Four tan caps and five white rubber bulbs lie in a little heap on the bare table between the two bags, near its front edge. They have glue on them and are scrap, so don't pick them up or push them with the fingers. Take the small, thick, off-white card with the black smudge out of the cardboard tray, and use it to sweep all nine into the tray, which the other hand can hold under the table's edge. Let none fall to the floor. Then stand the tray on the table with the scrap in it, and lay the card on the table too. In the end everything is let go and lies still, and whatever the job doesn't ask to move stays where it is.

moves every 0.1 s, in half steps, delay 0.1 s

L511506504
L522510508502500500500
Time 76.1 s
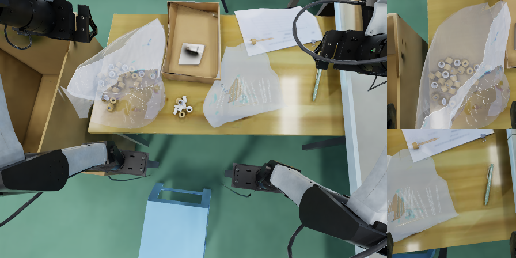C579 R577602312506588548599500488098 L430605331505589545599501488098

L552526519506500499500
L578538528510500498500
L609546541518500497500
L622546555526496495500
L632544567531492492500
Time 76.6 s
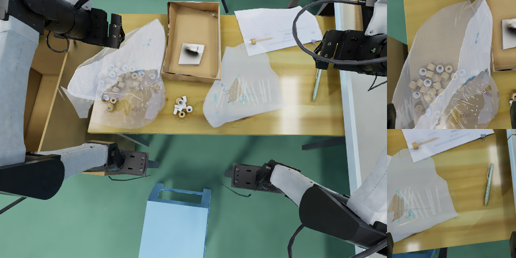C579 R577602312506588548599500488098 L446615334508589544598501480098

L634544575533488490500
L633554581533486490500
L631568584531486490500
L618588578531488490500
L607598576533490490500
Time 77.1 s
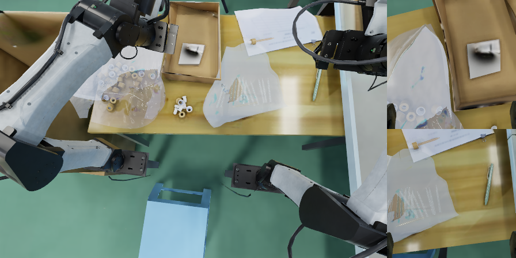C579 R577602312506588548599500488098 L475630344512583554597502476098

L586612568532490488500
L575620566532492488500
L557608559530492486500
L551592554530494486500
L539552546528496487500
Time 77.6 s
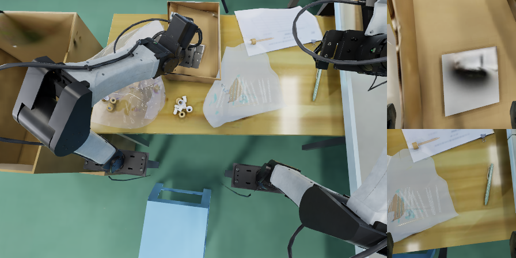C579 R577602312506588548599500488098 L489660351512578562597504477098

L531526537524496487500
L522500529518496489500
L514492520515496493500
L506496511508496497500
L501502504
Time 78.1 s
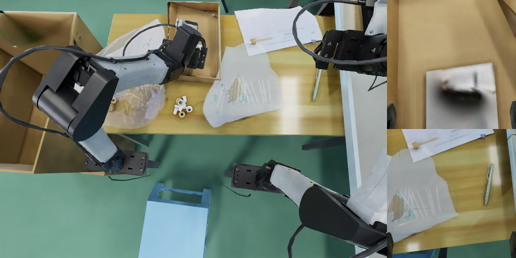C579 R577602312506588548599500488098 L494666356516570569597500478098

L500506500
L498506500
L500506500
L498506500
L498504498
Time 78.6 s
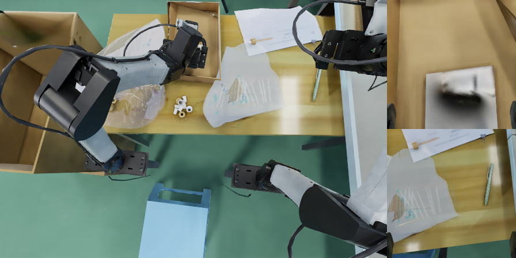C579 R577602312506588548599500488098 L494666356515570570598501479098

L500500500
L500500498
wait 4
L504510499
L508522501
L513540502
L514556501
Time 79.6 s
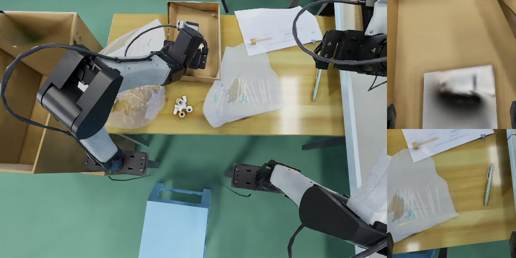C579 R577602312506588548599500488098 L495668356515570570598501479098

L511550502
L507536505
L505512507506498497500
L503500508506498497500
L503500504
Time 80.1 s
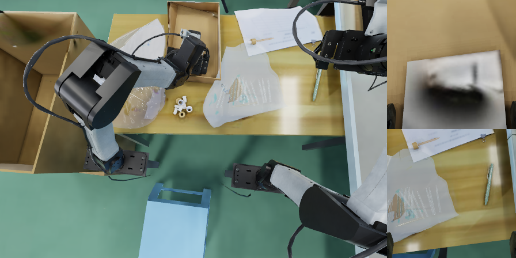C579 R577602312506588548599500488098 L496676356514570570598501479098

hold
hold
hold
hold
hold
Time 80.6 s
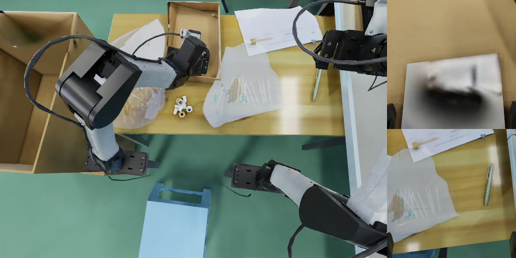C579 R577602312506588548599500488098 L496676356514569571598501480098

hold
hold
hold
L500500500500500500460
L500500500500500500460
L500500500500500500460
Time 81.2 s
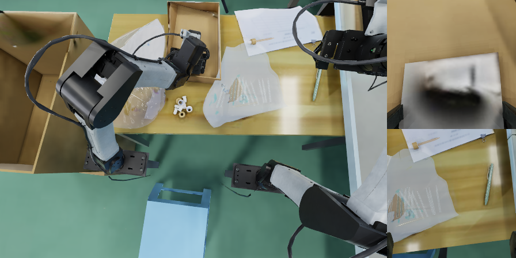C579 R577602312506588548599500488098 L496676356514569571598501480079

L500502500500500500460
L500500500500500500460
L500500500500500500460
L500486500
L500472498
R492506501498496498500 L500430498
R485512505498490498500 L499388496
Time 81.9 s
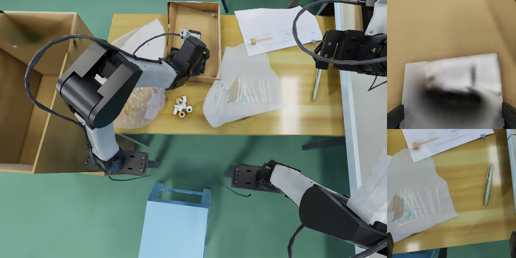C579 R577602312506588548599500488098 L496676356514570570598501480078

R463528509493478495500 L497332496
R446540514490468492500 L495296497502500498490
R424554518488452488500 L462300483492498501490
R415562522487444484500 L430320464483498505490
R407568525485438482500 L383366440467496510490
